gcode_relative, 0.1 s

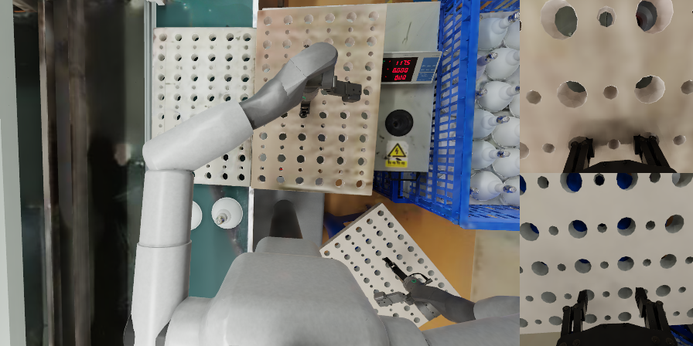R -130 -458 -148, 0 0 -100, 74 68 0, 59. L 477 -32 101, 2 -5 -100, -100 -2 -2, 42. Camera 294 29 818, -6 10 -99, 5 -99 -10

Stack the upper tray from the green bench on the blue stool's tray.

T1 G91 G1 X0.0 Y0.0 Z0.0 A0.0 B0.0 C0.0 S60.2
T2 G91 G1 X-18.7 Y-2.9 Z-18.4 A-0.5 B0.1 C0.0 S0.0
